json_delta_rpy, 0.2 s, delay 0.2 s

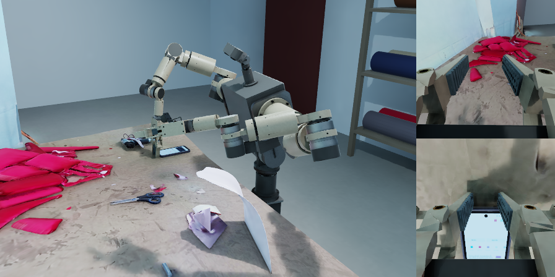R 489 -305 16, 11 2 -99, 16 -99 0, 34. L 664 359 362, 69 -67 -28, -72 -67 -18, 46. Base. Head -8 58. Camera 880 1622 808, -31 -89 -34, -94 33 0

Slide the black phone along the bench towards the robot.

{"right": {"position": {"x": -8.7, "y": -0.9, "z": 0.2}, "rotation": {"roll": 0.0, "pitch": 0.4, "yaw": 0.4}, "grip": 0.43}}
